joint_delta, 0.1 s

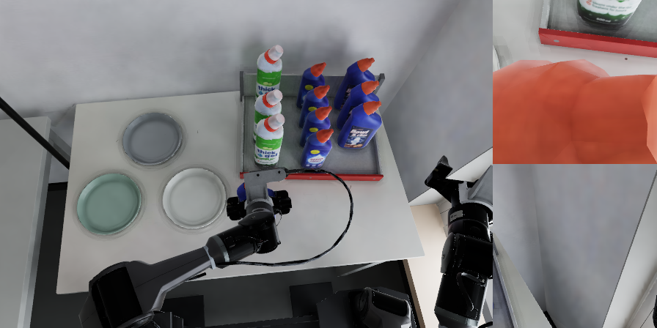R joints -24 48 -56 -12 41 12, 229 -431 345, 76 -46 -46, -52 -86 0, 93. L joints -68 101 -82 38 59 -86, 265 -34 159, 54 -3 -84, 4 -100 6, 89. Camera 18 12 974, 39 -3 -92, -8 -100 0

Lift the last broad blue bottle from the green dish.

R500500500500500500501 L495497499584506498476
